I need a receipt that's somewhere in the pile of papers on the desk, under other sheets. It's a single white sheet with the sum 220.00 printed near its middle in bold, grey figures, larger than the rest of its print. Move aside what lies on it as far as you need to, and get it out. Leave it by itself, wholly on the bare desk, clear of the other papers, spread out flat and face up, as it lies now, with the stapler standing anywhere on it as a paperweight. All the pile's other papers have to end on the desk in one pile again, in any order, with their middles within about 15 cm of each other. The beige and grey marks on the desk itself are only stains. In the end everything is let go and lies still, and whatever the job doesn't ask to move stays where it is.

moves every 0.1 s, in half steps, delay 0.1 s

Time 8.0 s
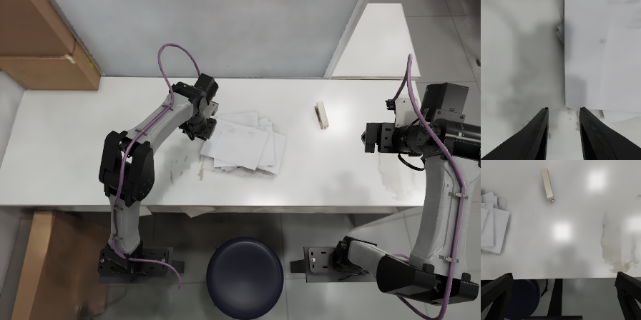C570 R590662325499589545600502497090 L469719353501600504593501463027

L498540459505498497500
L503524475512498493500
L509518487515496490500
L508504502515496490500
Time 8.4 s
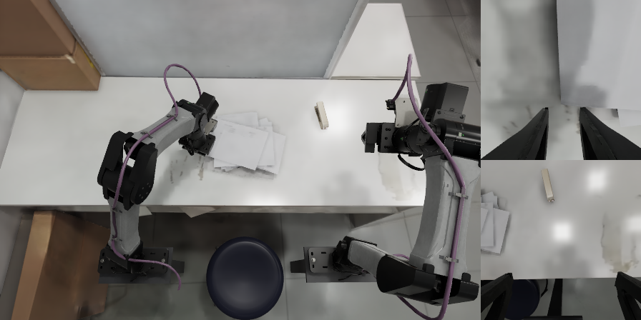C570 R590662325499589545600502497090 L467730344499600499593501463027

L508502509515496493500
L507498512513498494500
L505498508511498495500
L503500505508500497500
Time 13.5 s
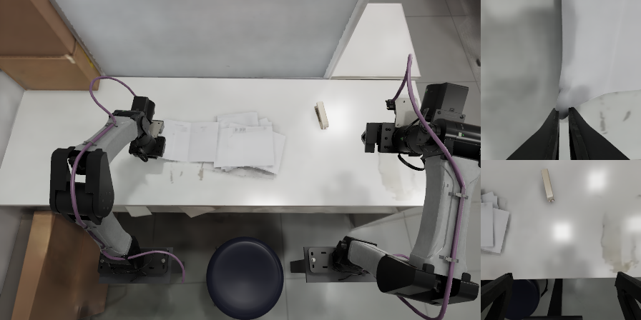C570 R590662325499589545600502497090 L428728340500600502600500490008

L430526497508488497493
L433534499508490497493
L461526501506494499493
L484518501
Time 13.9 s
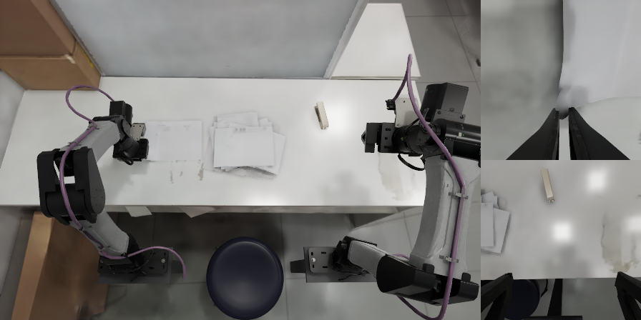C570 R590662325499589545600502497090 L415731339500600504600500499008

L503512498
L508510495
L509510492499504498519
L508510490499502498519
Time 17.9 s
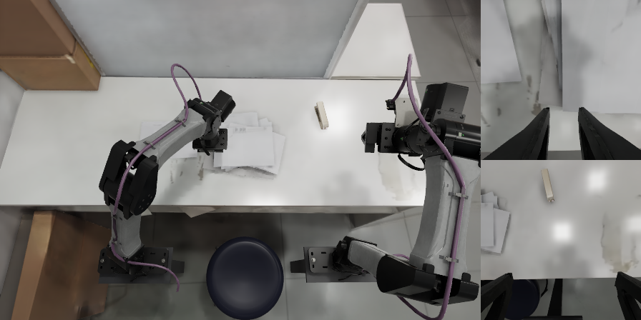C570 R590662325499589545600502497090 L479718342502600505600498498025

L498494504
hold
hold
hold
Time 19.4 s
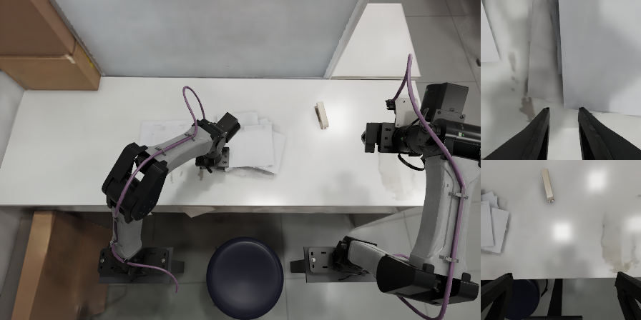C570 R590662325499589545600502497090 L479730332497600503600503497025

L506508506507500496500
L502514499
L500512496
L500508496
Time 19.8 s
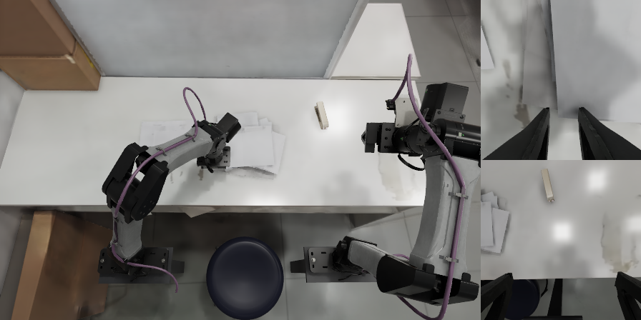C570 R590662325499589545600502497090 L480731333499600505600501498025

L500506496
L500506496
L499506494
L499506494
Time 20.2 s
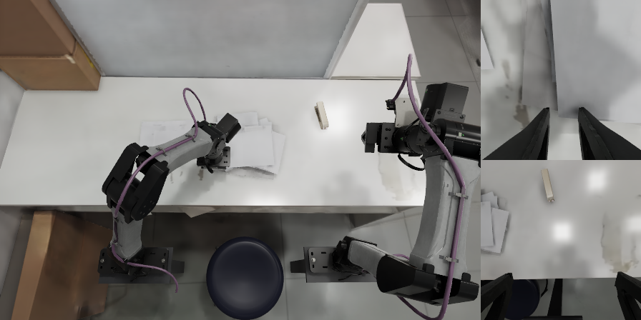C570 R590662325499589545600502497090 L480732333499600506600501498025

L500504496500500500475
L501500497502500499475
L501498497502500499491
L500498500502500499493
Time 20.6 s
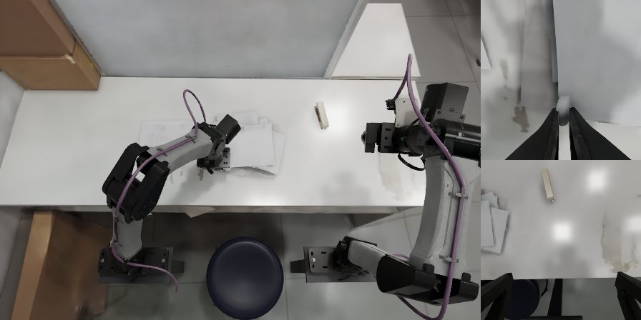C570 R590662325499589545600502497090 L480733333499600506600501498008

L503494501500500500493
L503494501499500498493
L503494501
L503494501
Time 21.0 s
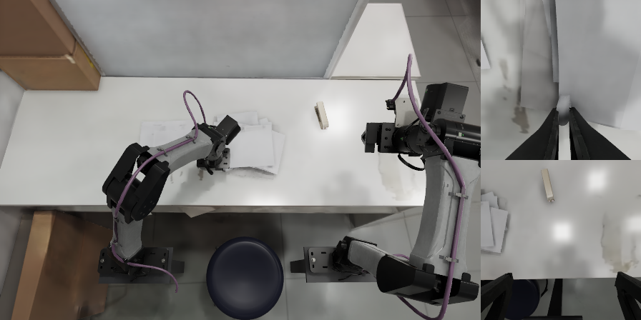C570 R590662325499589545600502497090 L480733332499600506600501498008

L496468500
L490442499
L492444503
L498460504
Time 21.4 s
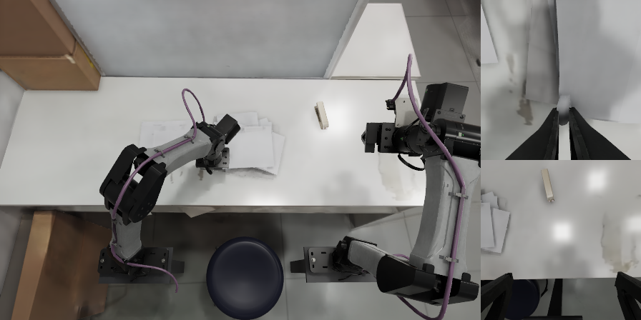C570 R590662325499589545600502497090 L479729332499600506600501498008

L497486502
L494502499
L496502500
L498502504
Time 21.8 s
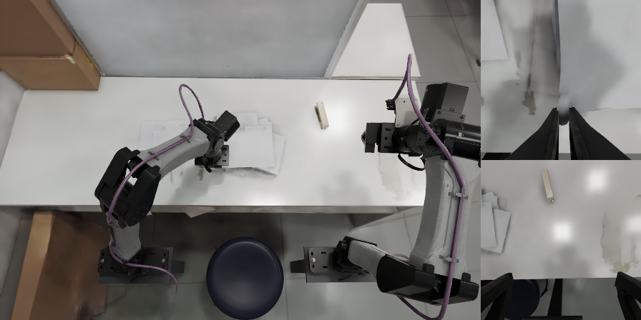C570 R590662325499589545600502497090 L479725332499600506600501498008

L498502504
L500502504
hold
L501504502
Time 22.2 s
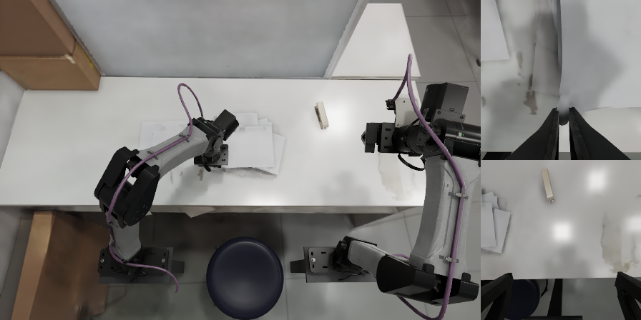C570 R590662325499589545600502497090 L479725332500600506600500498008

L500504500
L499506498
L500506500
L469502503
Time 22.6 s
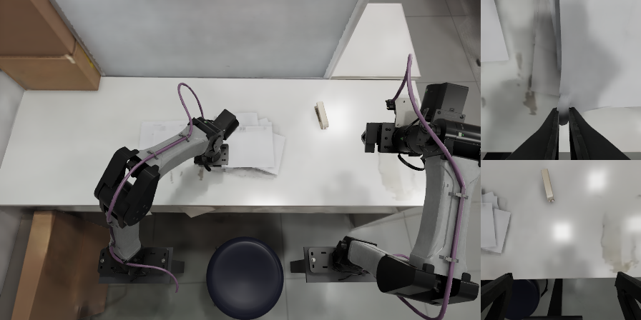C570 R590662325499589545600502497090 L479725332500600506600500498008

L439500505
L416496505
L410490507
L419482513508504497493
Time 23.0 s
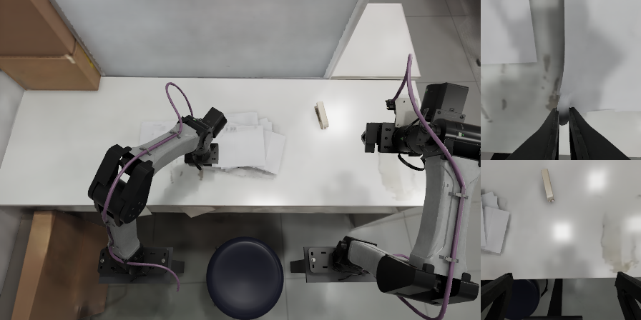C570 R590662325499589545600502497090 L469727333498600503600502500008

L422484516508506497493
L420490515505508497493
L418492516505508497493
L420492515505508497493
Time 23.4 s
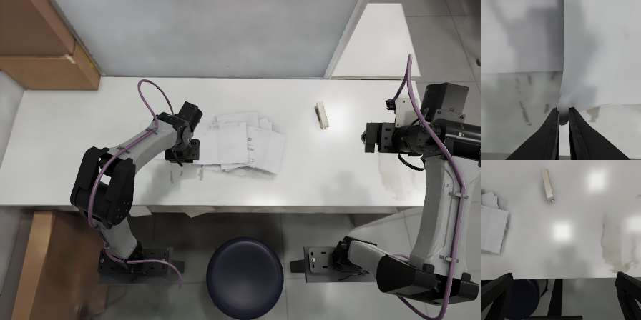C570 R590662325499589545600502497090 L455726336498600503600502501008

L421490514506508499493
L422490516506508499493
L421492514506508499493
L420492515506508499493
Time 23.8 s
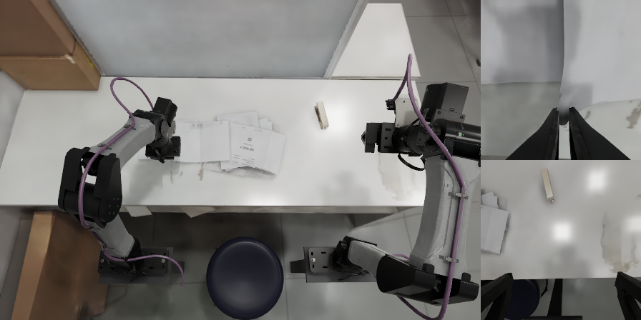C570 R590662325499589545600502497090 L440726339498600503600502502008

L420492515506508499493
L422492516506508499493
L422496516506508499493
L423500517506510499493
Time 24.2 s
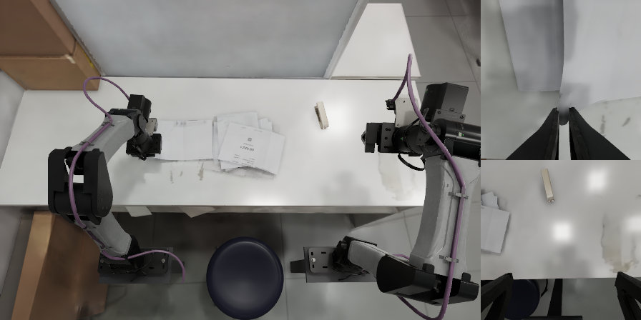C570 R590662325499589545600502497090 L425726341498600503600502502008

L425504519506510499493
L426518518506508499493
L428530517503508498493
L430540513503508498493
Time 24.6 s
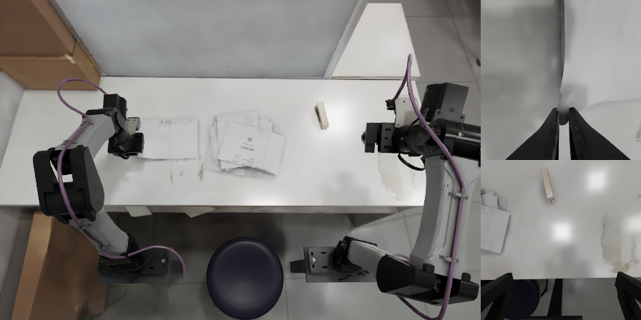C570 R590662325499589545600502497090 L411727342499600504600501502008

L456528513504508500493
L482512516507508500493
L501500516507508500493
L506500513506506499493
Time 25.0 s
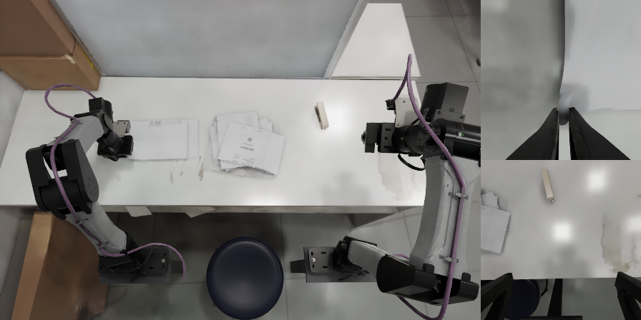C570 R590662325499589545600502497090 L403732342499600503600501501008

R478522502496502500460 L506500510504504500519
R458542505491504501460 L508500509503502498519
R449552506489506502460 L507500507503502498514
R450552508491512501476 L510472505
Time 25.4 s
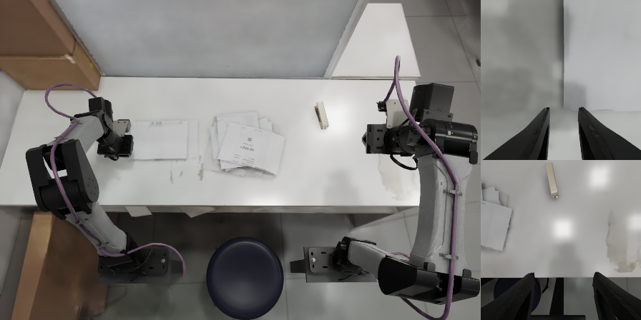C570 R585666325498591541600503499046 L403732343499600505600501500025

R453550511492516498486 L515444505504502500500
R455548512492516498500 L515428505
R455552512490518499500 L538430504
R455558514490518499500 L560442502504498500500
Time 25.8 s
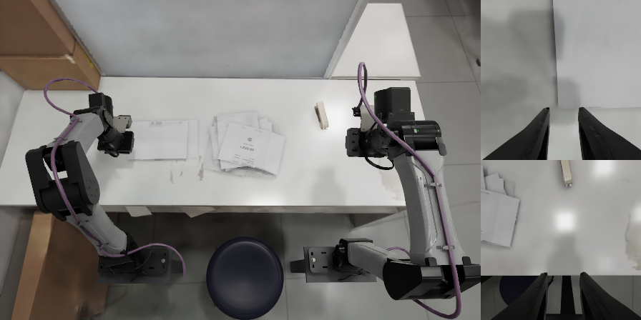C570 R576674326498593536600503499028 L405728345500600506600500498025

R458556512490518499500 L570460499
R454556513490516499500 L574470498502492499500
R452558514490518499500 L574474501503490501500
R455554512490516499500 L567474505506488501500
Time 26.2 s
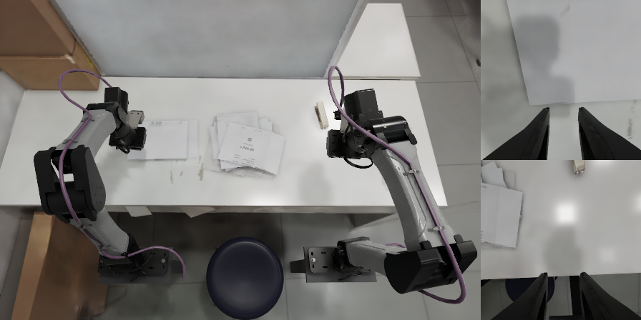C570 R566684327499596529600503494028 L417723346501600508600500494025

R453558511490516499500 L570472510508488502500
R451558509490516499500 L570472513508488502500
R453556508490514499500 L563472515508488502500
R451560509489514497500 L564474516508488502500
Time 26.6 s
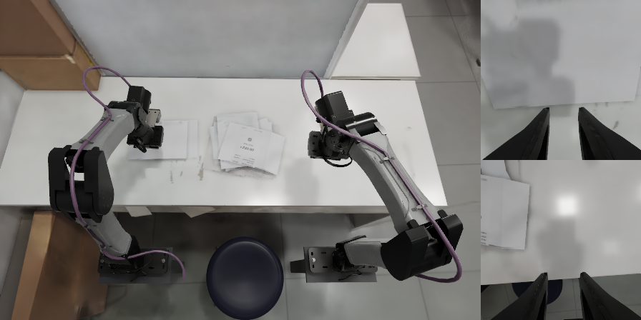C570 R557693329500597522599503490028 L431721348502600509600499493025

R450562510489516497500 L565480513507488503500
R453558508489514497500 L560486509505488504500
R451560509489514497500 L565492509503488505500
R454556510490514499500 L559498508500486504500
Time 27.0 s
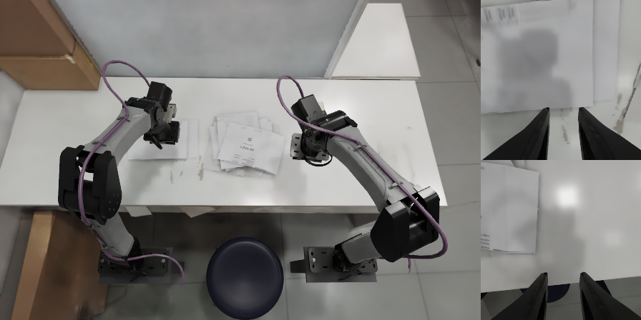C570 R548702330501599515599501486028 L444718350503599514600498493025

R455552512490512499500 L555500508499488506500
R467532511496510500500 L531500504499488506500
R472522515497510502500 L523498502500488507500
R475518516498508501500 L517500501500488507500
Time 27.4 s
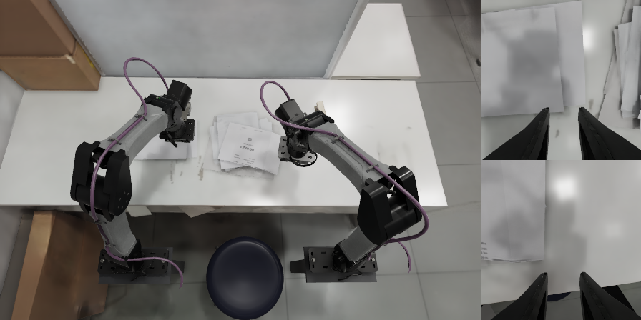C570 R542711331502599510598499482028 L455718352503599515600498494025

R475520513496506500500 L519500504500490507500
R478522509496506500500 L518500503500492504500
R483516506496504500500 L512500500499492506500
R484514505 L507500500499492506500
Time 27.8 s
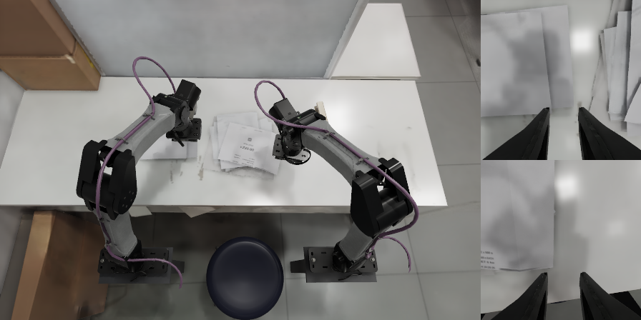C570 R539715333502600509598500479028 L459717352503599516600498495025

R484512505496504500500 L507500503500492507500
R484512505 L507502500500492507500
R484512505 L507502500500492507500
R488510503 L502502499499494506500
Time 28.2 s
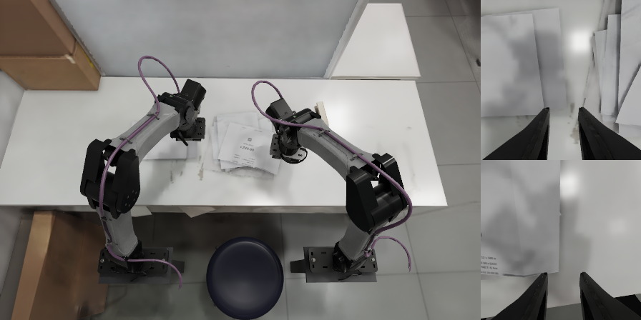C570 R537717334502600507598500478028 L463717353502599516600498496025

R490506499 L496500500499494506500
R494502499 L490500499499494506500
R494500499 L490502499499494506500
L490502499499494506500
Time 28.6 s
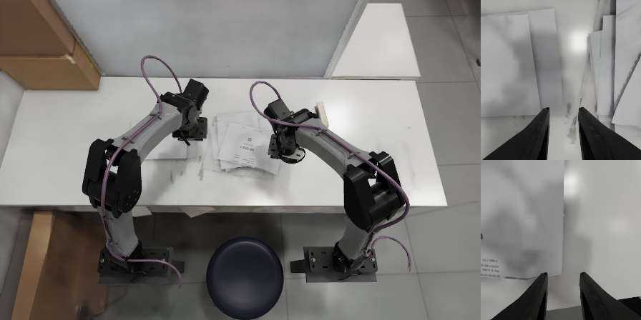C570 R536718335501600507597500478028 L464717353502599516600498496025

L490502499499494506500
L490502499500494504500
R501502494 L493502500
R504502495 L494500499
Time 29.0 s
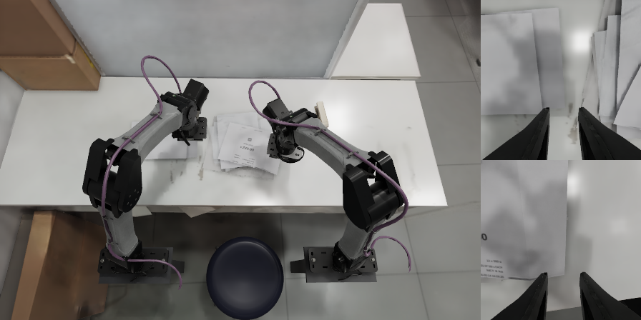C570 R535718335501600508597501477028 L463717353501599516600500498025

R504500495
R502500496
hold
hold
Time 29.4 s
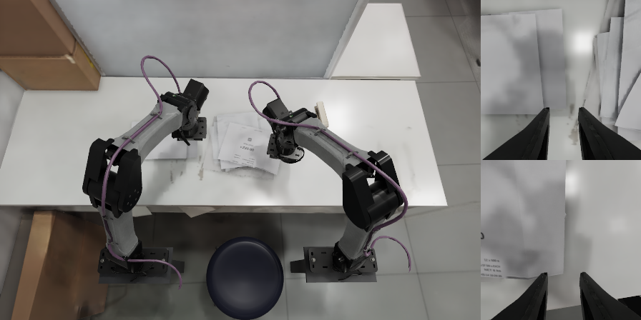C570 R536718335502600507597500477028 L462717353500599516600501499025

hold
L498524504501500502500
L495546510503498501500
R499524503498502501500 L493564519507496500500
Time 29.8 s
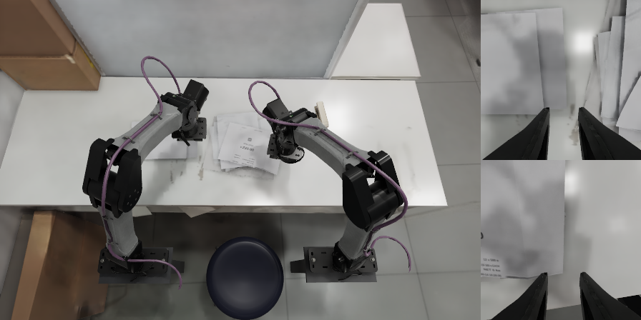C570 R536718335502600506597500477028 L462718353499599516600501499025

R496546505 L493574526509494499500
R494566509498504501500 L496576531512494500500
R494574506 L496568538513494499500
R494556506 L495546534512494497500
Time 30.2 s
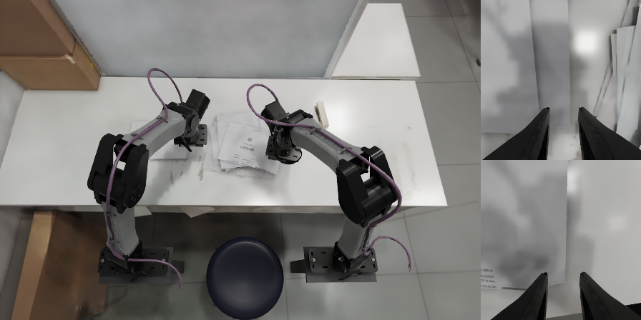C570 R535724335503600504597499476028 L461730353498599517600502500025

R496538505 L496532528511496498500
R495526508 L498522523510496496500
R499524503 L499522517506498499500
R500526500 L496526509
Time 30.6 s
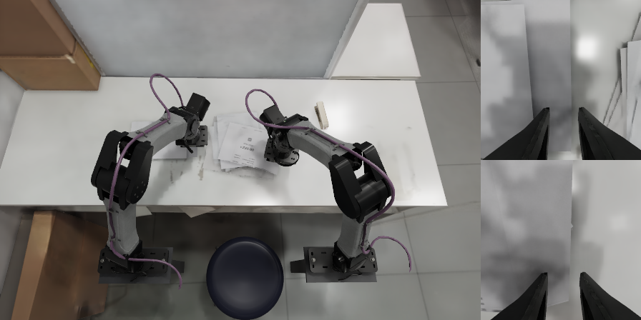C570 R535729336502600505597499475028 L461734356498598521600501501025

R502522496 L495520508
R502516496 L494514506
R502512496 L494512506
R502512496 L495512508
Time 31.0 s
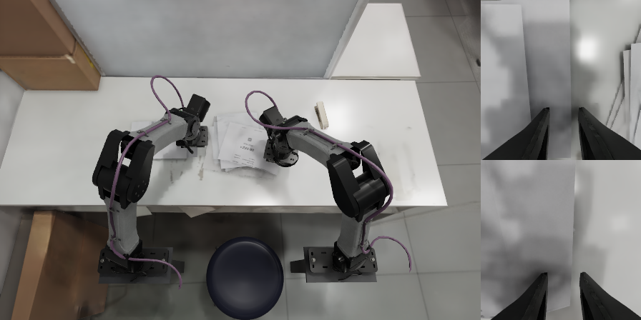C570 R534731336502600505597500475028 L462736356498598521600501501025

R502512496 L494512506
R503512493 L495512508
R501510494498502501473 L494512506502498499475
R502506496498502501473 L494512506502498499475
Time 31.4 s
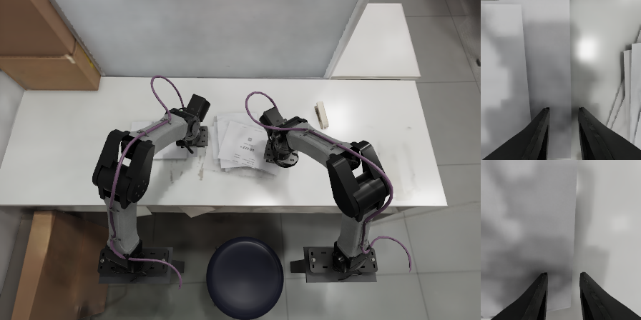C570 R535732336502600505597500475019 L461736357498598522600502502018

R500502500500502500491 L500514504501500497490
R500500500500500500493 L499512503500500500493
R500500500500500500493 L499512503500500500493
R500500500500500500493 L499512503500500500493
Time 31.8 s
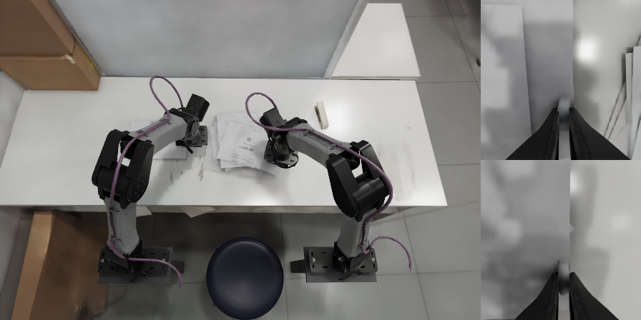C570 R535732336501600505597500475009 L461736357499598522600501502008

L499512503
L499512503
R507474500 L505486504
R514448500 L511458503
R512448500 L511460503
R507450503 L511462503
R503456508 L509468499
R503464508 L508472497
